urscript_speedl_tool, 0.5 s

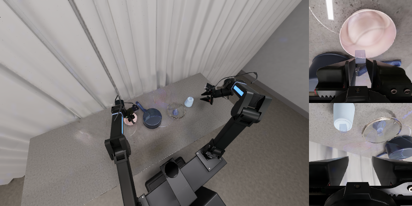R 373 658 454, -62 74 26, -42 -4 -91, 44. L -186 800 350, 27 93 25, -59 -5 81, 21. Camera 884, 0 85 52, 100 0 0

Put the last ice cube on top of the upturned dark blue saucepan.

speedl(in_tool([0.000, 0.000, 0.000, 0.00, 0.00, 0.00]), a=5) # right
rq_move(119) # right
speedl(in_tool([-0.189, -0.130, -0.003, 0.07, 0.01, -0.03]), a=5) # left
rq_move(224) # left
